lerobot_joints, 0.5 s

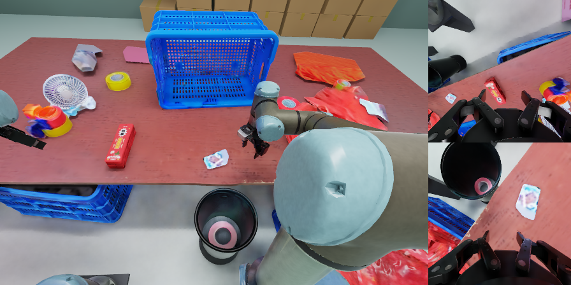R joints 85 -81 113 -123 -90 50, 506 -217 108, 0 0 -100, 81 59 0, 70. L joints 111 -100 112 -114 -108 46, 408 524 278, 30 -20 -93, 44 90 -5, 88. Camera -15 -14 769, 65 -5 -76, -3 -100 4
{"right_j1.pos": 84.9, "right_j2.pos": -80.7, "right_j3.pos": 113.3, "right_j4.pos": -122.7, "right_j5.pos": -90.4, "right_j6.pos": 49.9, "right_grip.pos": 79, "left_j1.pos": 111.4, "left_j2.pos": -100.2, "left_j3.pos": 112.0, "left_j4.pos": -114.4, "left_j5.pos": -107.6, "left_j6.pos": 46.2, "left_grip.pos": 100}

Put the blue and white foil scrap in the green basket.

{"right_j1.pos": 100.4, "right_j2.pos": -71.0, "right_j3.pos": 106.7, "right_j4.pos": -125.7, "right_j5.pos": -90.3, "right_j6.pos": 76.5, "right_grip.pos": 99, "left_j1.pos": 111.4, "left_j2.pos": -100.2, "left_j3.pos": 112.0, "left_j4.pos": -114.4, "left_j5.pos": -107.6, "left_j6.pos": 46.2, "left_grip.pos": 100}
